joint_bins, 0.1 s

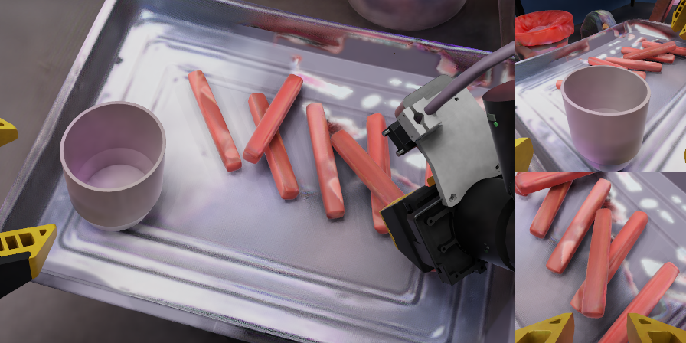R joints 23 61 37 -25 -7 -9, 265 -92 318, 55 39 -74, 58 -82 1, 31. L joints 36 93 53 -75 74 119, 262 226 352, 48 -84 -25, -88 -48 -4, 94. Camera -2 0 845, 48 7 -87, 3 -100 -6

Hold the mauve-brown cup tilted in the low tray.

128 128 128 128 128 128 81 122 121 119 156 130 101 255
